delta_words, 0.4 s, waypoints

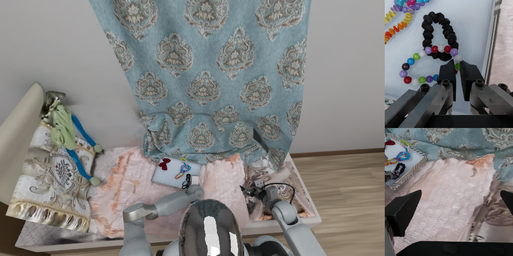R 322 1070 506, -31 58 76, 93 2 37, 98. L -6 1313 617, -6 81 59, 100 9 -3, 10. Camera 1345, 0 75 66, 100 0 0

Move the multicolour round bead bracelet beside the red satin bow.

L left 2 up 29 away 3 cw 2 close 7
